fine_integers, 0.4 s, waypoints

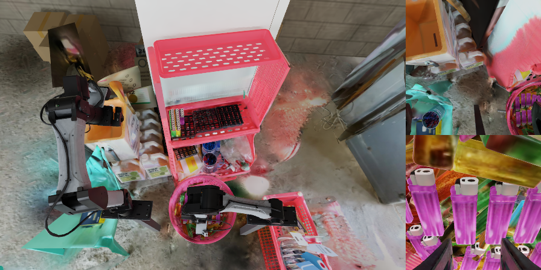R 39 -11 -285, 17 2 -99, -4 100 1, 40. L 272 347 303, 47 -2 -88, -2 -100 1, 98. Camera -161 -19 981, 48 2 -88, 4 -100 0
3931,-1105,-28525,-519,29691,245,4005,27181,34674,30340,30304,-250,7596,9820

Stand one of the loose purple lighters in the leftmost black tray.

3373,-703,-29821,-102,29602,377,3873,27185,34673,30345,30303,-251,7600,9820
